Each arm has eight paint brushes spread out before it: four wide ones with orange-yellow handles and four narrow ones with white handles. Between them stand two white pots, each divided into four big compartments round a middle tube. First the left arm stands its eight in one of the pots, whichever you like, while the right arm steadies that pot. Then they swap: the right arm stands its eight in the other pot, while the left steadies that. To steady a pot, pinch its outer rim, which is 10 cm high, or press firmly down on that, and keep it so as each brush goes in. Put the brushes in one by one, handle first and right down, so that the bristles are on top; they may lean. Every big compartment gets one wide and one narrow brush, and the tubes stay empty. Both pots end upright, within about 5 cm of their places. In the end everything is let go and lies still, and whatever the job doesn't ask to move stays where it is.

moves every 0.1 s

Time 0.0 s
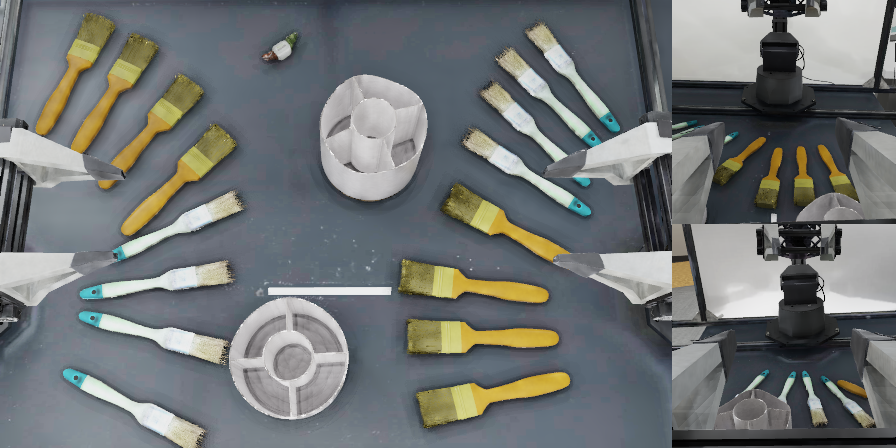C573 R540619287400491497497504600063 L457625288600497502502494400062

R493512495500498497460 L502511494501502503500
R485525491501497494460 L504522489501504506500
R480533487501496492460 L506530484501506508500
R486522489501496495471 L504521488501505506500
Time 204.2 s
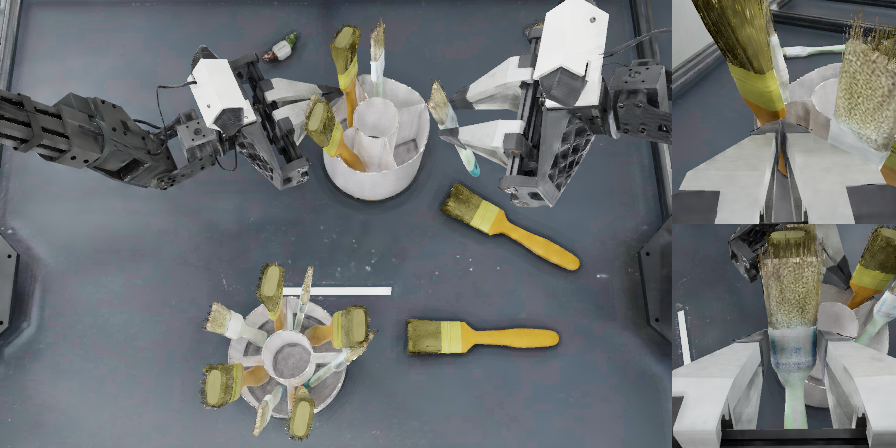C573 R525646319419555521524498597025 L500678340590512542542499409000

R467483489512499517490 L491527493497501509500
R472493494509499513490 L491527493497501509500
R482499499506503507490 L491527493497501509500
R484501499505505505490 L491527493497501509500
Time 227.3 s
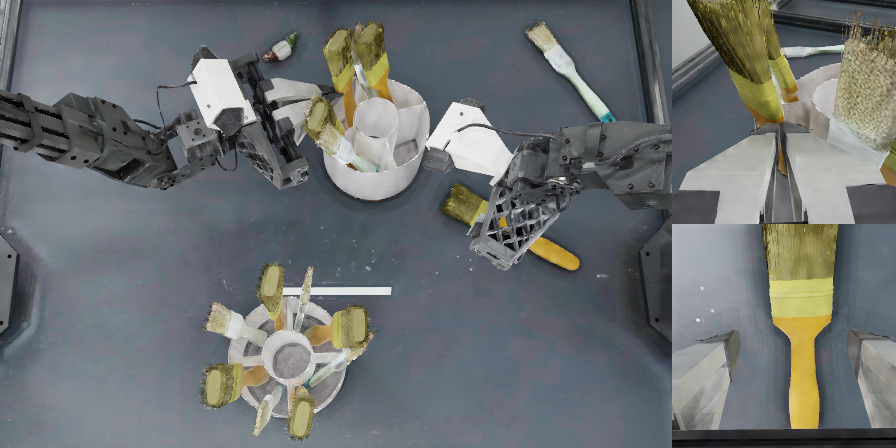C573 R548697310494600504551500586058 L500678340590512542542499409000

L491527493497501509500
L491527492497501509500
L491527493497501509500
L491527494497501509500
R498508505500499500500 L490527494497501509500
R495516509500497500500 L491527493497501509500
R493518510 L491526492497501508500
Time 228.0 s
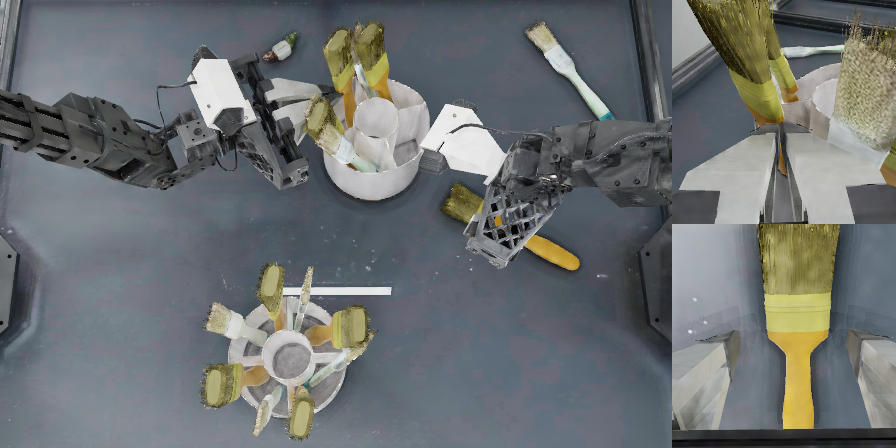C573 R548700311494600504549499587058 L500678340590512542542499409000

R493516507 L491527492497501509500
R494511504 L491527493497501509500
R495508502 L491527494497501509500
R497504502500500500460 L491526494497501508500
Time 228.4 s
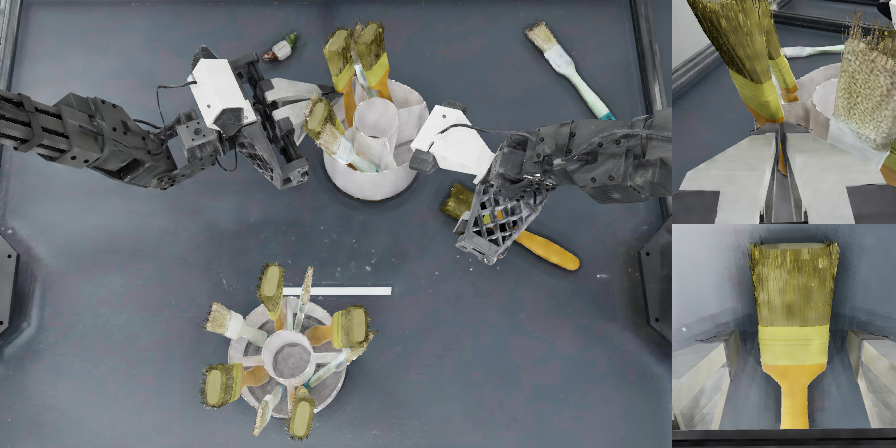C573 R546704313494600504549500587052 L500678340590512542542499409000

R499502501500500500460 L491527493497501509500
R500500501500500500460 L491527493497501509500
R500500500500500500464 L491526492497501508500
R500500500500500500464 L491527493497501509500
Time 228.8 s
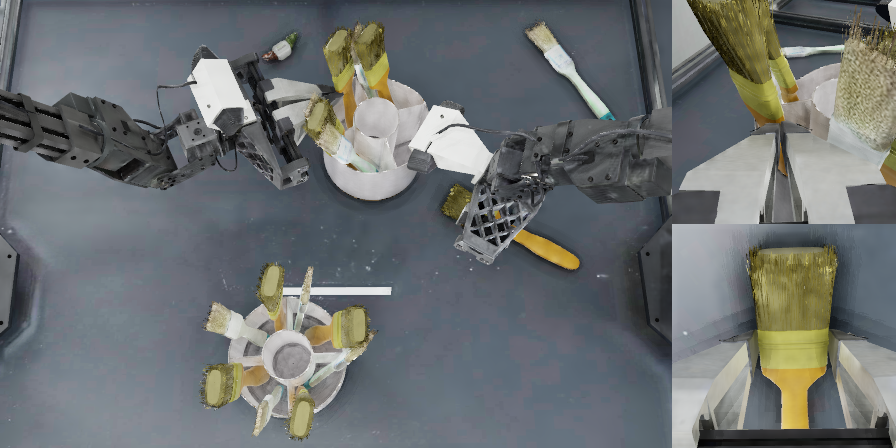C573 R545704313494600504549500587037 L500678340590512542542499409000

R500500500500500500464 L491527493497501509500
R499482500502499508490 L491527494497501509500
R497463501505498515490 L491527493497501509500
R495455502507497520490 L491527493497501509500
R496459502508496521490 L491526493497501508500
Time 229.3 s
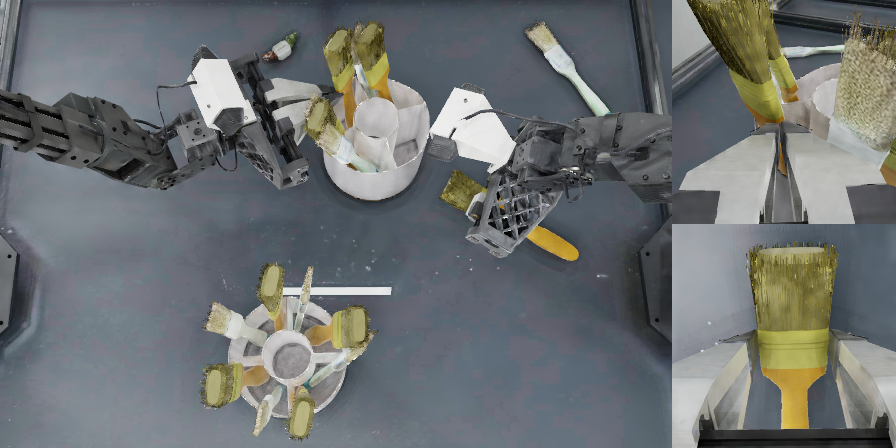C573 R543693314476597509545503589037 L500678340590512542542499409000

R495465502508496521490 L491526493497501508500
R494467502508497521490 L491527493497501509500
R494468502508497520490 L491527493497501509500
R494469502509496520490 L491527493497501509500
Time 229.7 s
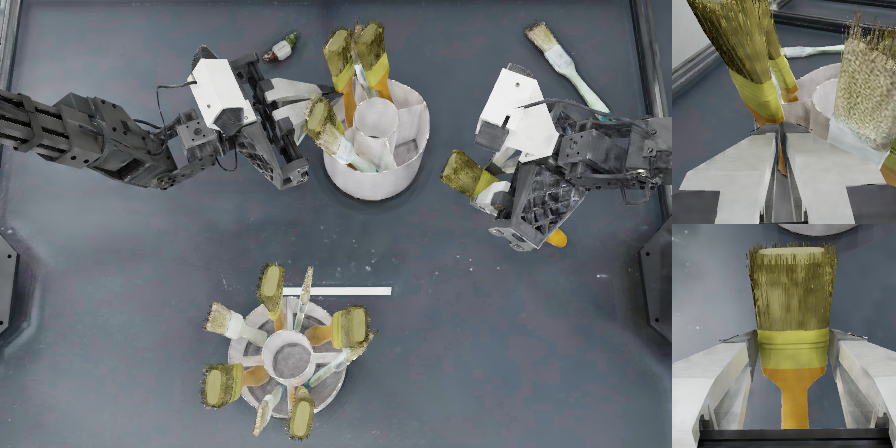C573 R540680315452586516540505591037 L500678340590512542542499409000

R494470503509496520490 L491526493497501508500
R493469503509497520490 L491527494497501509500
R493469503510498520490 L491527493497501509500
R493470502510497520490 L491528493497501509500
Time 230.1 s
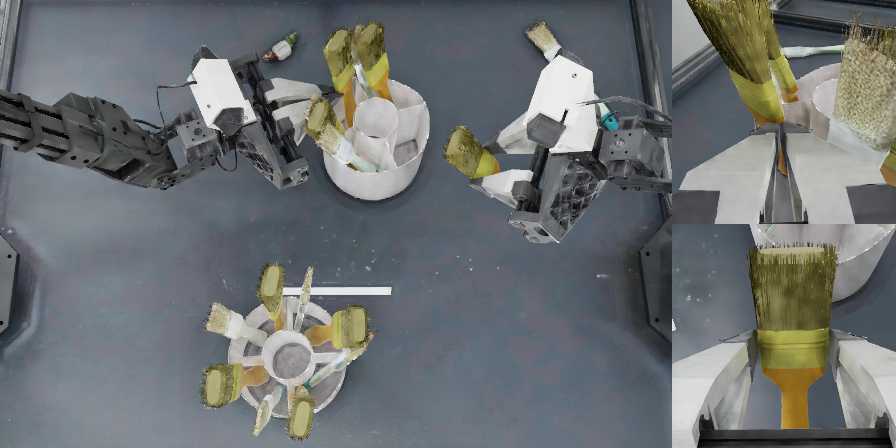C573 R537668316432569524536503593037 L500678340590512542542499409000

R492470501510497520490 L491526493497501508500
R492471501510497519490 L491526493497501508500
R492470502511498519490 L491527493497501509500
R493470503511499519490 L491527493497501509500
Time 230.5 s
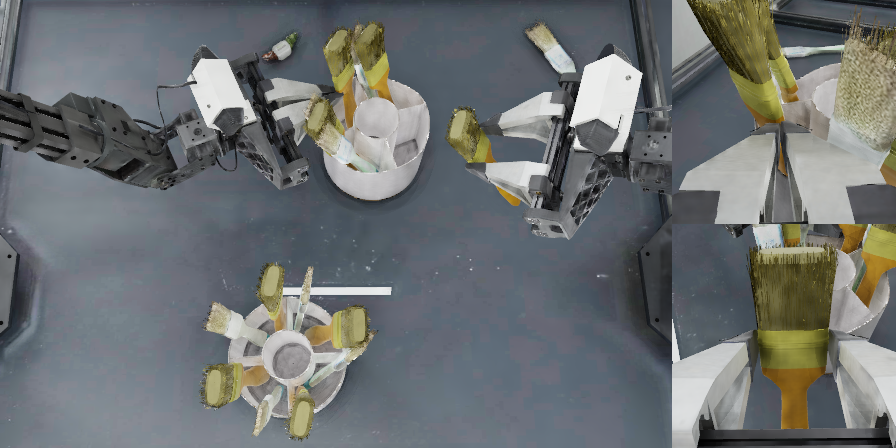C573 R534657317416547528530497595037 L500678340590512542542499409000

R492471503510501520490 L491526493497501508500
R492472504509502520490 L491526493497501508500
R490474503509501520490 L491527493497501509500
R488477503510500520490 L491527493497501509500
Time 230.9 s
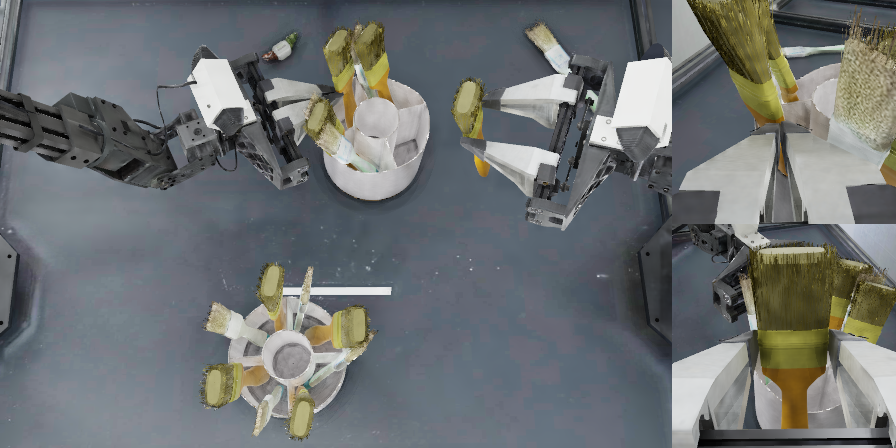C573 R530645319408520534533492594037 L500678340590512542542499409000

R485481504511500519490 L491526493497501508500
R483484504511500519490 L491527493497501509500
R485491503508500515490 L491527493497501509500
R488496502506500511490 L491527493497501509500
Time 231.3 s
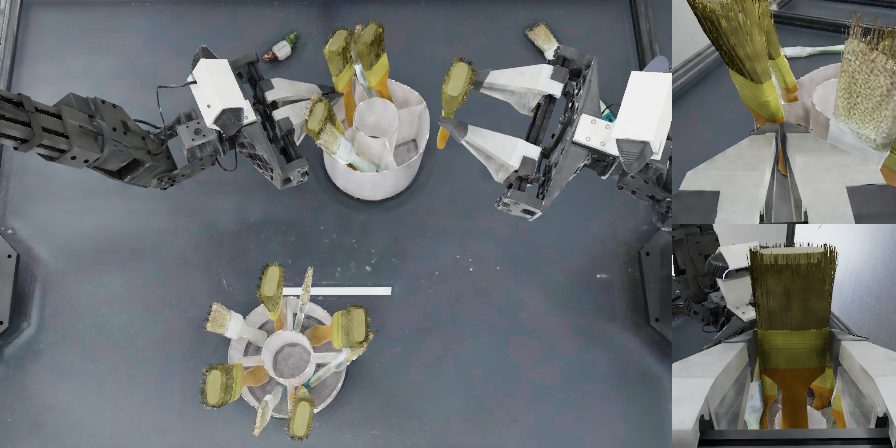C573 R525640322407497535536488593037 L500678340590512542542499409000

R490499501504500507490 L491526493497501508500
R491498500503500507490 L491526493497501508500
R490497500503499507490 L491527493497501509500
R491496501503500507490 L491527493497501509500
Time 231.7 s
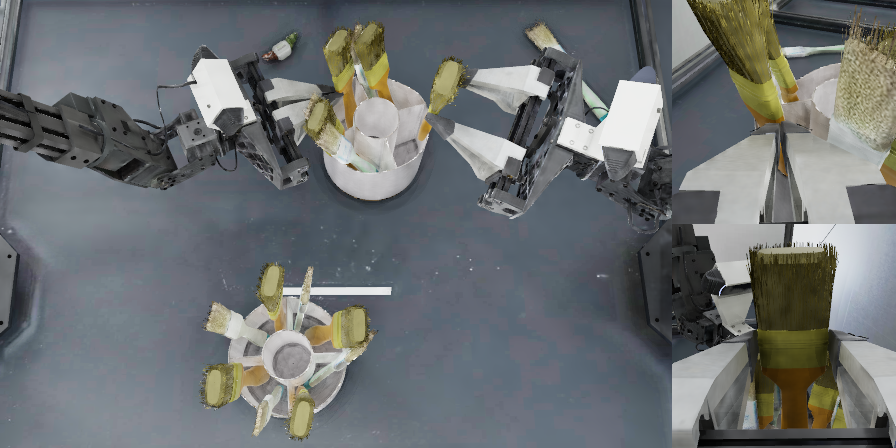C573 R522640322407489536537487592037 L500678340590512542542499409000

R492497501502500506490 L491526493497501508500
R495497500501500504490 L491526494497501508500
R497498499 L491527493497501509500
R498499498 L491527493497501509500
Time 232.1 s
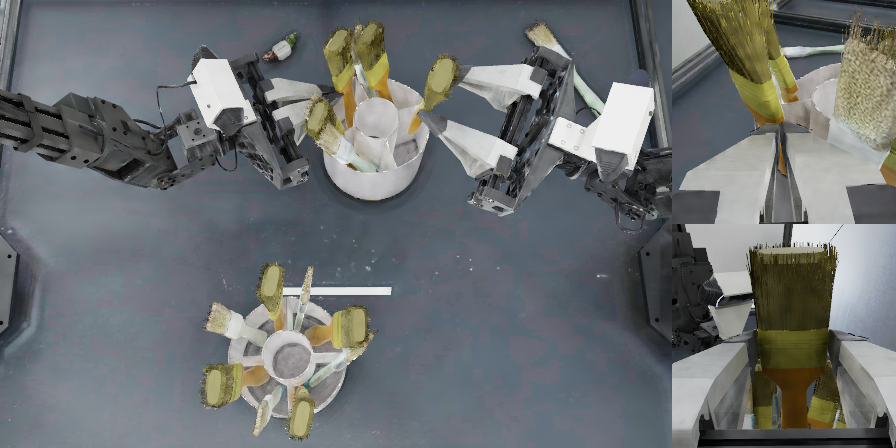C573 R521640323408485536538487592037 L500678340590512542542499409000

R498498498 L491527493497501509500
R499499498 L491526493497501508500
R499499498 L491526493497501508500
R499499498 L491527493497501509500
R499499498 L491527493497501509500
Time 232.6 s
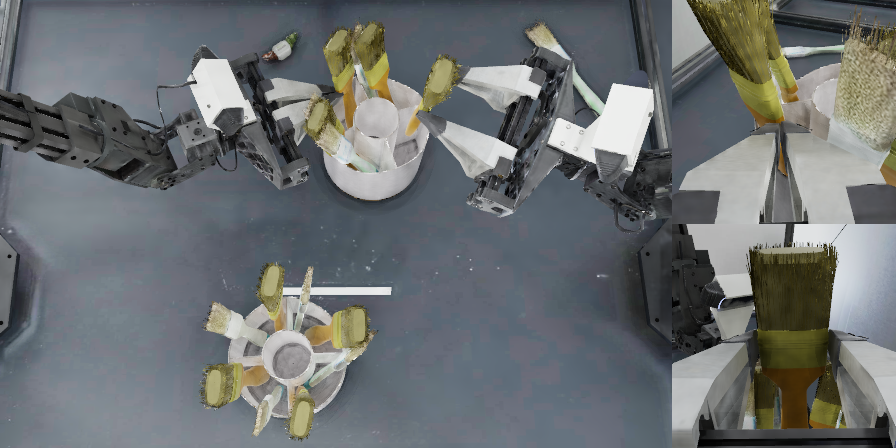C573 R520640323408484535537487592037 L500678340590512542542499409000

L491526493497501509500
L491527493497501509500
L491527494497501509500
L491527493497501508500
R499514500 L491527493497501508500
R498529499 L491526493497501509500
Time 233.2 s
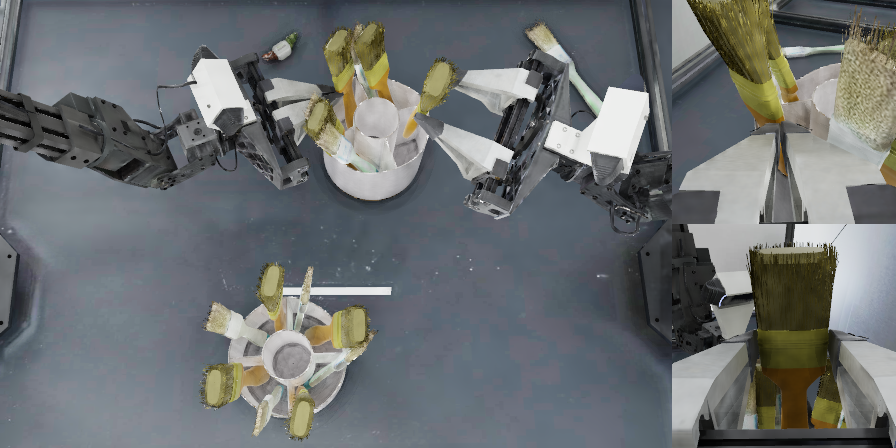C573 R520642323408484535538487592037 L500678340590512542542499409000

R498537498 L491527493497501509500
R500542496 L491527493497501509500
R501541496 L491527493497501509500
R502536496 L491527493497501508500
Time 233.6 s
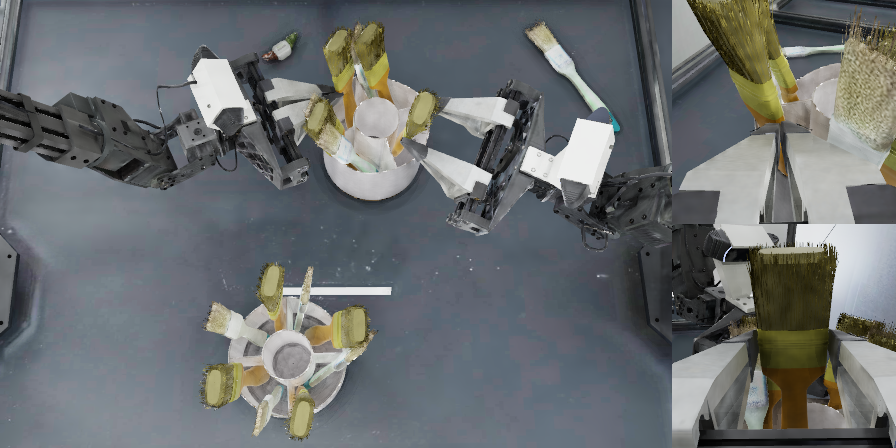C573 R518654322408483535538487592037 L500678340590512542542499409000

R502529497 L491527493497501508500
R502518498 L491527493497501509500
R501513499 L491527493497501509500
R501512499 L491527493497501509500
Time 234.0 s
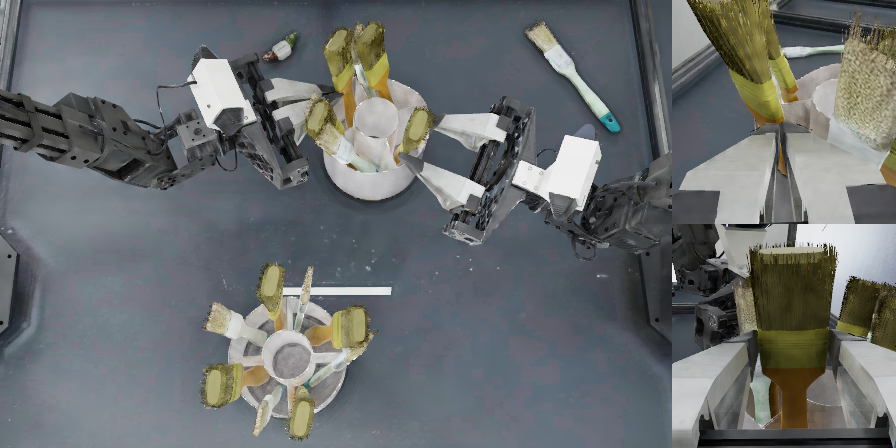C573 R518662322408484535538487592037 L500678340590512542542499409000

R501511499 L491526493497501509500
R501510499 L491526494497501508500
R502509499 L491527494497501509500
R502508498 L491527493497501509500
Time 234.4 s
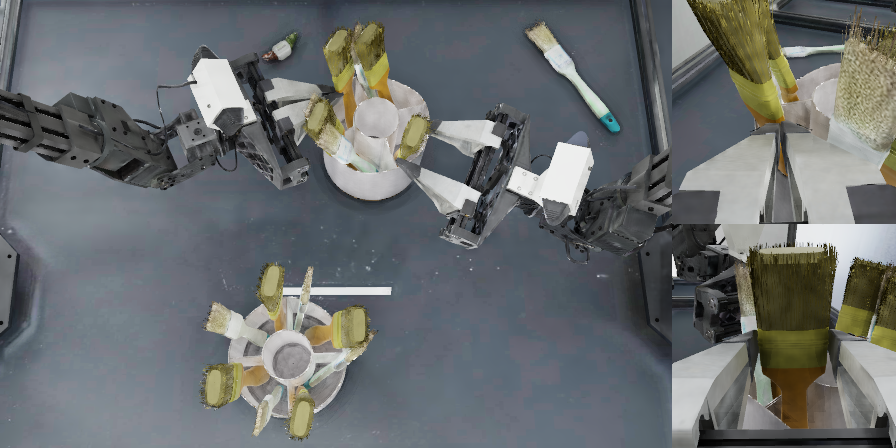C573 R518666322408484535538487592037 L500678340590512542542499409000

R501507498 L491527492497501509500
R501508499 L491527493497501508500
R502505499 L491527494497501508500
R502502499 L491526494497501509500
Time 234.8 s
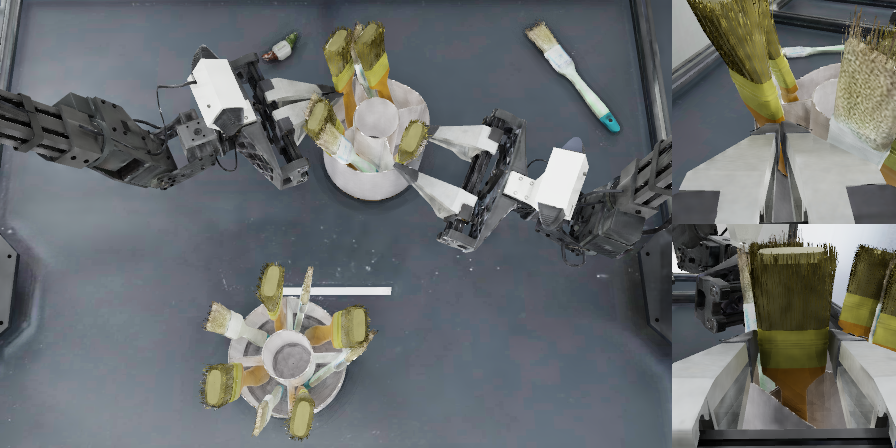C573 R518669321408484535538487592037 L500678340590512542542499409000

R503500500 L491527493497501509500
R502499500 L491527492497501509500
R502499499 L491527493497501509500
R502499499 L491527494497501508500
R502499499 L490527494497501509500
R502500499 L491526493497501509500
R502500499 L491527493497501509500
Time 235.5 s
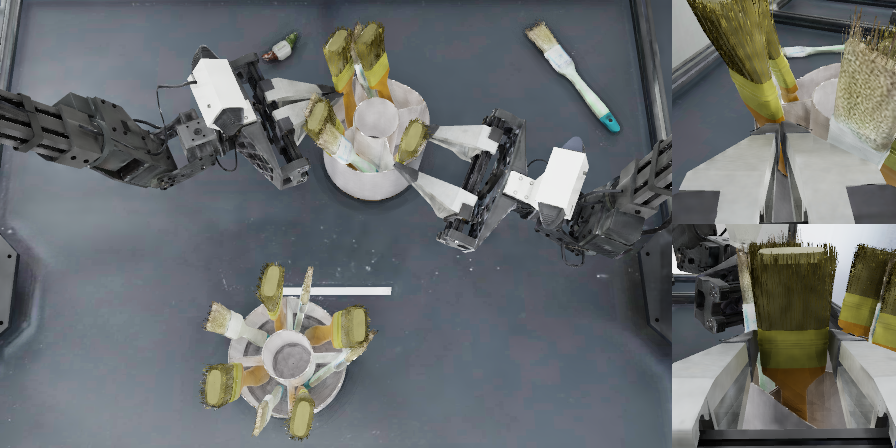C573 R518669321408484536538487592037 L500678340590512542542499409000

L491527492497501509500
L491527493497501509500
L491527493497501508500
L491527493497501509500
